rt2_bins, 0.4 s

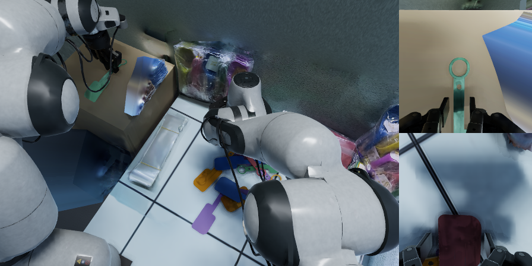R 565 53 3, -1 -2 -100, 85 -53 0, 76. L 562 534 171, -1 -10 -100, -8 -99 10, 33. Camera 84 -38 954, 43 20 -88, 43 -90 0

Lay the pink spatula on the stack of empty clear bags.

0 128 128 129 128 128 128 210 128 128 128 128 128 128 162
